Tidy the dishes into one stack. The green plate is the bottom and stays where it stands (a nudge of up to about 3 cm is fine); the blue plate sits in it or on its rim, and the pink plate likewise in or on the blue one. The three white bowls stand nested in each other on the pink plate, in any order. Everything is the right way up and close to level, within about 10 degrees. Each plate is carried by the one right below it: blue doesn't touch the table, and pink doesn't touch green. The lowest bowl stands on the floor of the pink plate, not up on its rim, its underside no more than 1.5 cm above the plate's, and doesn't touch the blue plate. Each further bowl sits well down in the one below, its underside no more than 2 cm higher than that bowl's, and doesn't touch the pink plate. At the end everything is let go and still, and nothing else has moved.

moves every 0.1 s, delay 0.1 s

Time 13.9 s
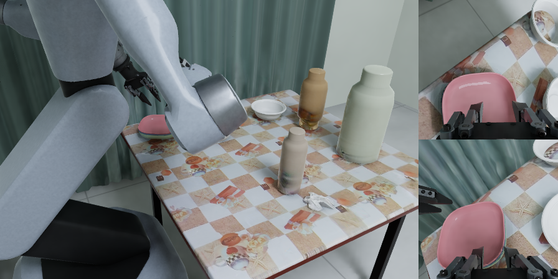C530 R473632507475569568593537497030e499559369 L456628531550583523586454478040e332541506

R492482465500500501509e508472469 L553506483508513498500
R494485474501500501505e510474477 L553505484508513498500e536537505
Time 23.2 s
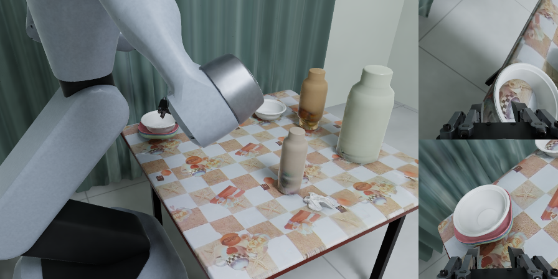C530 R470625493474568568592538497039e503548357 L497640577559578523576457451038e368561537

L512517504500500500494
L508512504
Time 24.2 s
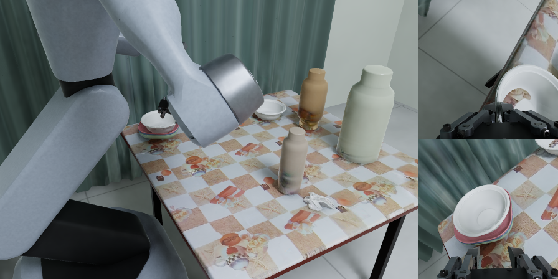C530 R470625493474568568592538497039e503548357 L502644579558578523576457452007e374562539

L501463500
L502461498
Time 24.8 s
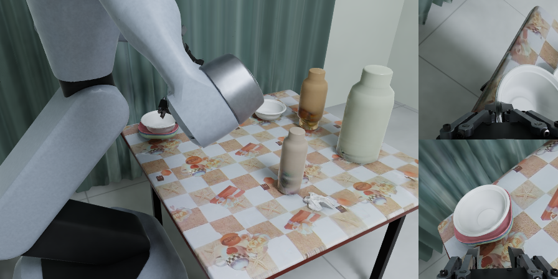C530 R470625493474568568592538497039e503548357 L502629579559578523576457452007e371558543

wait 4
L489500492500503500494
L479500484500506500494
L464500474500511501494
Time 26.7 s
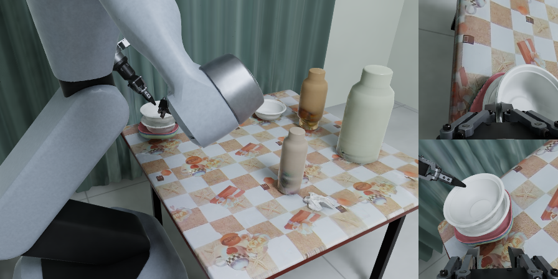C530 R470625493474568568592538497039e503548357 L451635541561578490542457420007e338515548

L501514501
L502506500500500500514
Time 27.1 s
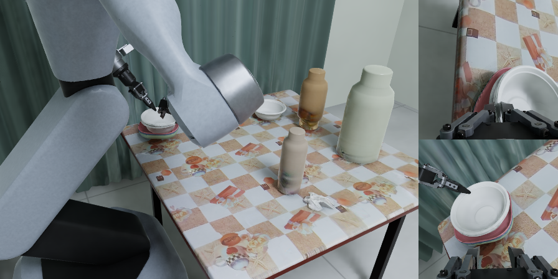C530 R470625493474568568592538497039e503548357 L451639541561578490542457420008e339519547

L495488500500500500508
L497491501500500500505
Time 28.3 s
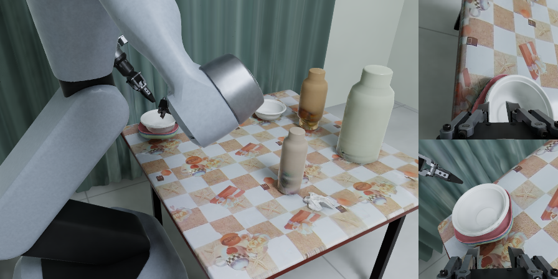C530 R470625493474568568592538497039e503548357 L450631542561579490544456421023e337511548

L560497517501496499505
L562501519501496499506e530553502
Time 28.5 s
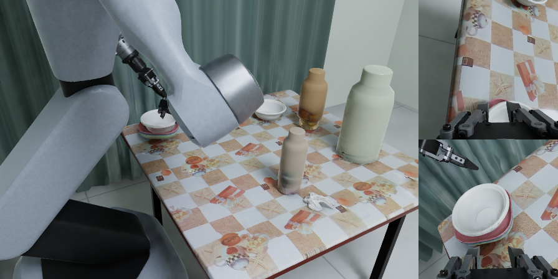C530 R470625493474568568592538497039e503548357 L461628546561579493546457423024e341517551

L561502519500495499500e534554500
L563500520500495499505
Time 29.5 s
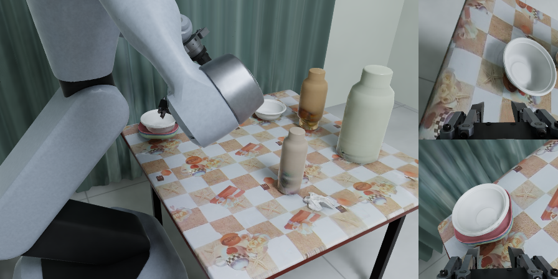C530 R470625493474568568592538497039e503548357 L524630566562578505559457431038e388557553

L538502513500497500500e539494512
L518503510
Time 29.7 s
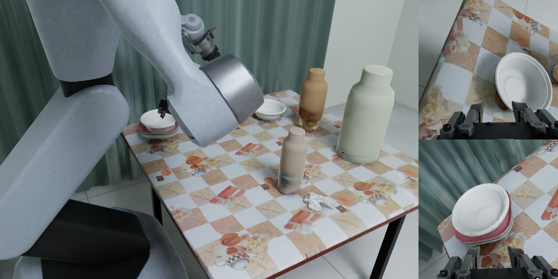C530 R470625493474568568592538497039e503548357 L533630569563578506560457433039e397558554

L507502502
L500502499
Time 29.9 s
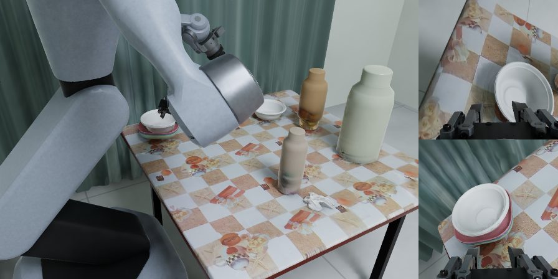C530 R470625493474568568592538497039e503548357 L536630571562578507561457433039e401557555

hold
hold
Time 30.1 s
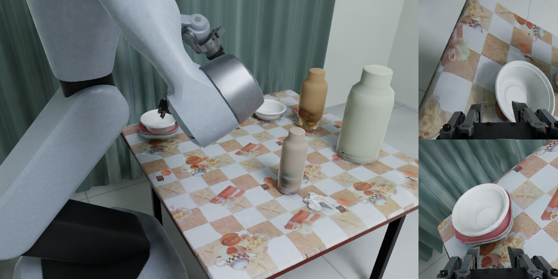C530 R470625493474568568592538497039e503548357 L536630571562578507561457433039e401557555

hold
L507508500
L514516500
L520525501
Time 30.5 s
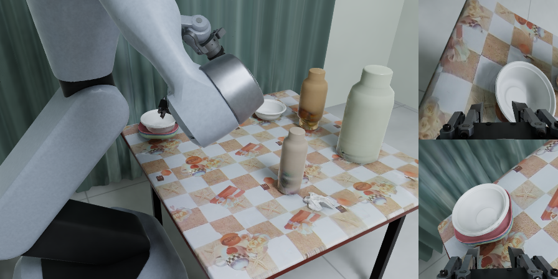C530 R470625493474568568592538497039e503548357 L538632571562578507561457433039e403558554

L523530503e531499499
L521529503500500501494e530497500
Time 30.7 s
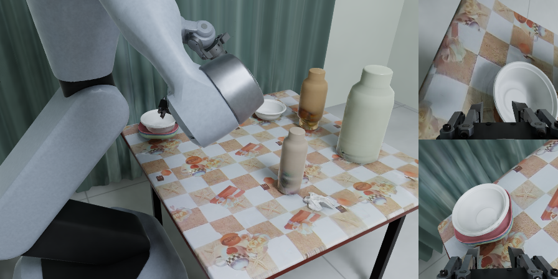C530 R470625493474568568592538497039e503548357 L541635571563578507561457433039e407559553

L517525504500500501494
L513518503500500500493
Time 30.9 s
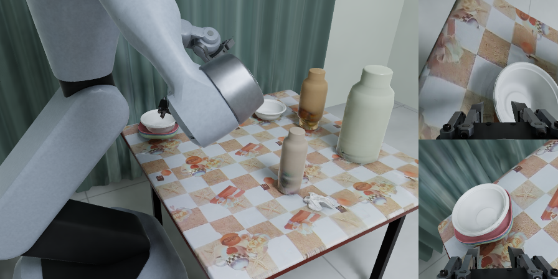C530 R470625493474568568592538497039e503548357 L546642571562578507561457433037e414558553

L508513503
L504507502500500500467
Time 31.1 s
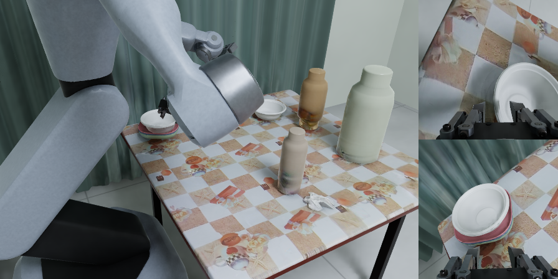C530 R470625493474568568592538497039e503548357 L549646572562578507561457433033e417558552

L503504500500500500469
L502502500501500500480e504495505
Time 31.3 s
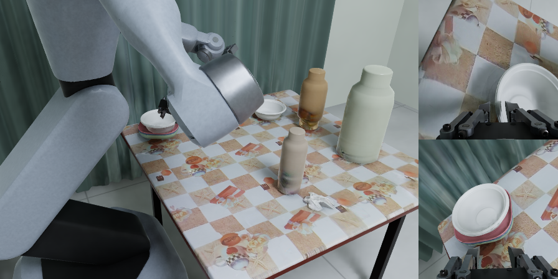C530 R470625493474568568592538497039e503548357 L549647572562578507561457433014e419558552

L501501499500500500494e503495505
L499494501500500501494
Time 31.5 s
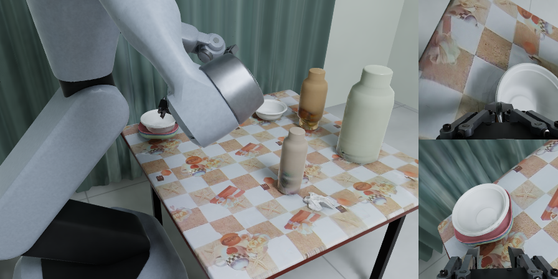C530 R470625493474568568592538497039e503548357 L550647572563578507561457434007e419558552

L499487501500500501494
L501473500
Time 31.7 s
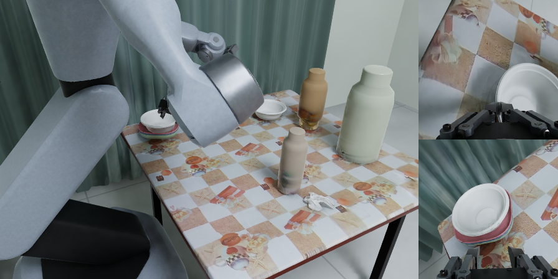C530 R470625493474568568592538497039e503548357 L549646572562578507562457434007e419557553

L502464500
L502459500
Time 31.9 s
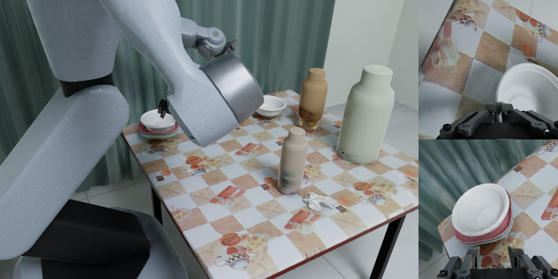C530 R470625493474568568592538497039e503548357 L549641572561579507562458434007e417556555

L502459499e492485516
L502474499e496488512
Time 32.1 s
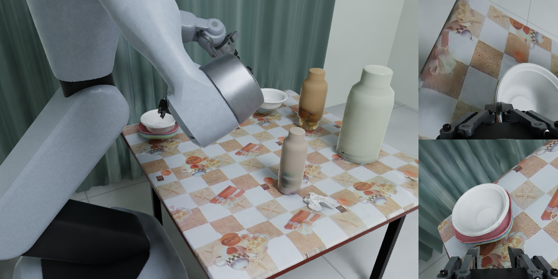C530 R470625493474568568592538497039e503548357 L549633572561579507562457434007e416554557

L503489501
hold
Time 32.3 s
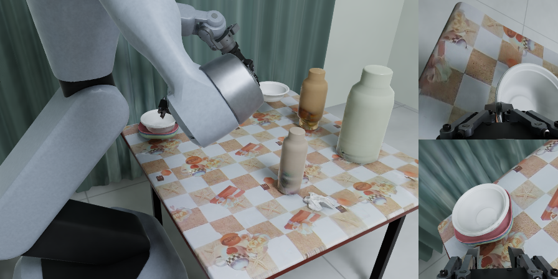C530 R470625493474568568592538497039e503548357 L550628572562578507561457434007e415552559

hold
hold
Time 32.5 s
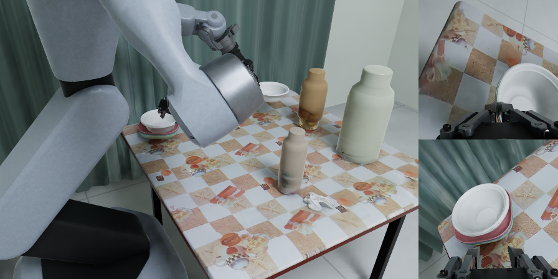C530 R470625493474568568592538497039e503548357 L550628572562578507561457434007e415552559

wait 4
L489500496
L479500493500502500494
L461500489500503500494
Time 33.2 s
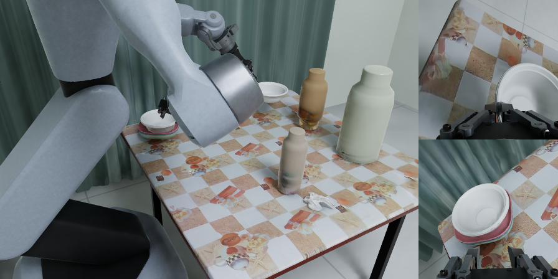C530 R470625493474568568592538497039e503548357 L547628571562578506561458433007e412552560

L451498486500504499494
L445499481499504499494e448480514
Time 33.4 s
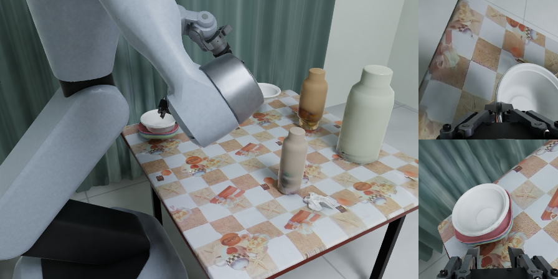C530 R470625493474568568592538497039e503548357 L539628569562578505559458432007e405550562

L444499479499504500494e450475513
L443499479500505500494
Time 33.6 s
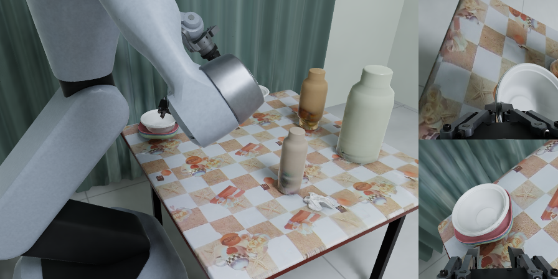C530 R470625493474568568592538497039e503548357 L528628566563578504558457431007e394546564

L442499478499505500494
L442499480499505500494
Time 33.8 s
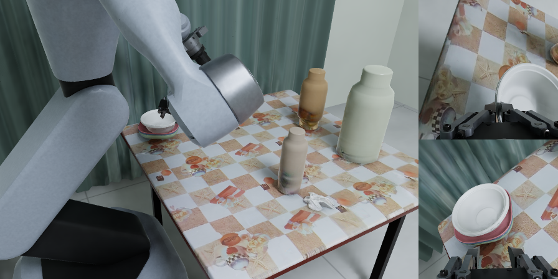C530 R470625493474568568592538497039e503548357 L519628563563578502556457429007e387542566

L443498480499505500494
L442499479500505501494
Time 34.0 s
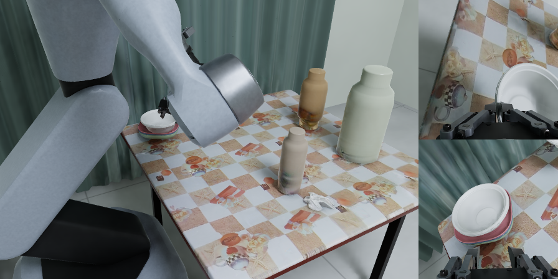C530 R470625493474568568592538497039e503548357 L505628559563578499553456427007e376533568

L442499480500505501494e468457505
L442499479499505500494e474454505
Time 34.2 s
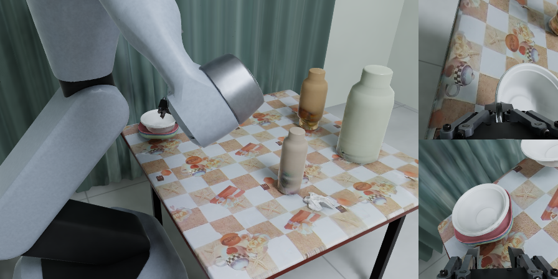C530 R470625493474568568592538497039e503548357 L494628555562578497551457425007e369524569

L441500480499504500494
L440500480499505501494
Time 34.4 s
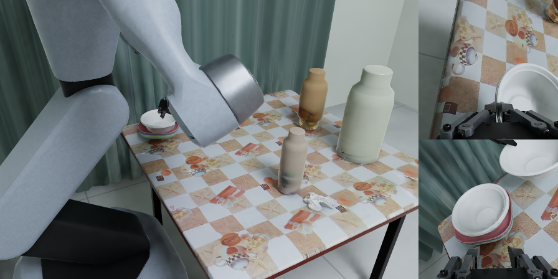C530 R470625493474568568592538497039e503548357 L482627552563578495548456424007e365515570

L440501478499505502494
L442501480500505502494
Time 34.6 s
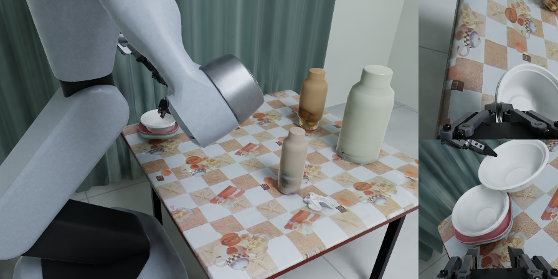C530 R470625493474568568592538497039e503548357 L471627548563578493546456423007e363504572

L444502480499505501494
L459511485499503501494
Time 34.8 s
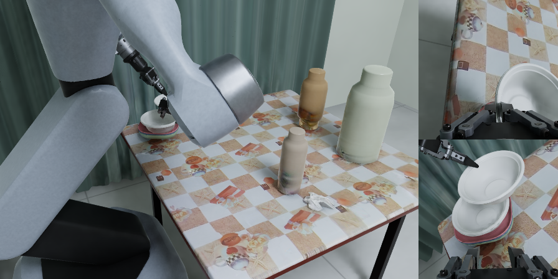C530 R470625493474568568592538497039e503548357 L460627544562578491543456421007e364496573

L473520491
L490521496
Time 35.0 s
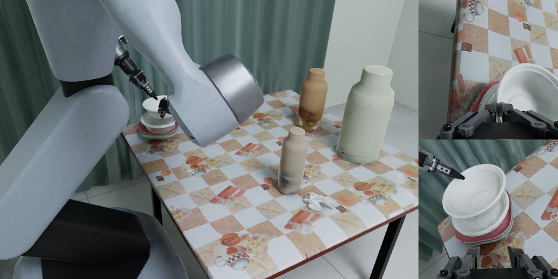C530 R470625493474568568592538497039e503548357 L453630542561578489542456421007e365494574

L496522499
L499517500
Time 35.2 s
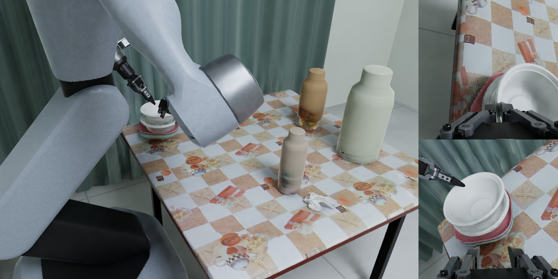C530 R470625493474568568592538497039e503548357 L451633541561578490542456421007e364497573

L500512501
L501505501500501500514
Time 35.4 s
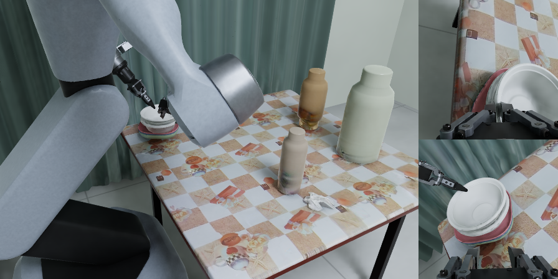C530 R470625493474568568592538497039e503548357 L451637541561578490543456421007e362501572

L501500499500501500510
L498492500500500499515
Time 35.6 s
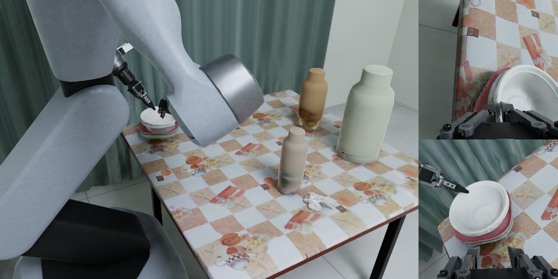C530 R470625493474568568592538497039e503548357 L451638541561579489542456421012e362502572

L495487500500500500508
L495492499500500500505
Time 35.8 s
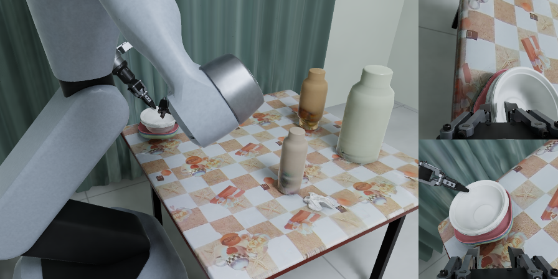C530 R470625493474568568592538497039e503548357 L450637541561578489542456421020e363501572

L499497498
hold
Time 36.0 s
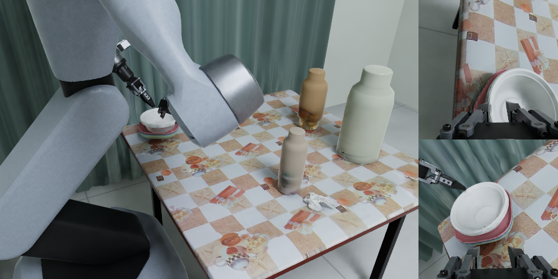C530 R470625493474568568592538497039e503548357 L450635541561578490542456420023e363499573

hold
hold
